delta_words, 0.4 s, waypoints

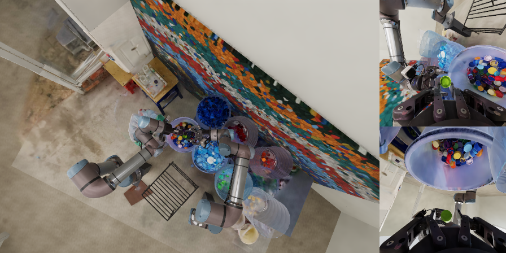R -21 1216 47, -96 27 0, 6 21 -98, 60. L -45 1203 59, 79 57 -20, -56 82 13, 29. Camera 1569, 0 100 9, 100 0 0

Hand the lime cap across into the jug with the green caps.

R left 7 down 1 near 1 tipaway 0 close 1 L right 0 tipaway 0 close 29
